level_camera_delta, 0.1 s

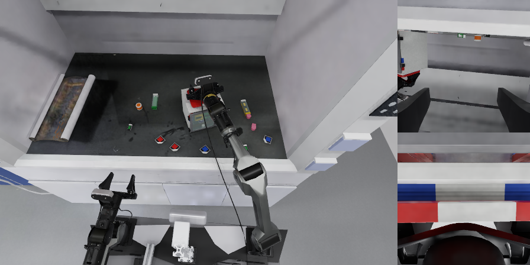R 14 733 681, -28 34 90, -95 0 -30, 81. L -303 850 291, 13 7 99, -99 7 13, 86. Camera 940, 1 86 51, 100 -1 0

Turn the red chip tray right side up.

R503506486498501500499
